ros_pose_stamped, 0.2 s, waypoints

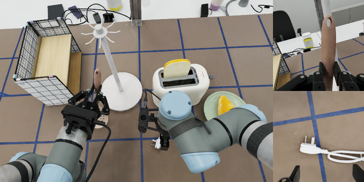R 323 -93 86, 0 0 -100, 99 -16 0, 87. L 442 139 267, 96 -18 -22, -22 -96 -19, 21. Camera 173 -21 803, 42 4 -90, -2 -100 -6
right_pose: {position: {x: 0.3227, y: -0.0932, z: 0.0864}, orientation: {x: -0.761, y: -0.649, z: -0.001, w: 0.000}}
right_gripper: {position: 0.0871}
left_pose: {position: {x: 0.4420, y: 0.1386, z: 0.2671}, orientation: {x: -0.768, y: 0.149, z: -0.623, w: 0.003}}
left_gripper: {position: 0.0207}

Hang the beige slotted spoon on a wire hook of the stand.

right_pose: {position: {x: 0.3216, y: -0.0941, z: 0.0854}, orientation: {x: -0.760, y: -0.650, z: 0.000, w: 0.000}}
right_gripper: {position: 0.0874}
left_pose: {position: {x: 0.4468, y: 0.1285, z: 0.2871}, orientation: {x: -0.748, y: 0.099, z: -0.656, w: 0.002}}
left_gripper: {position: 0.0001}
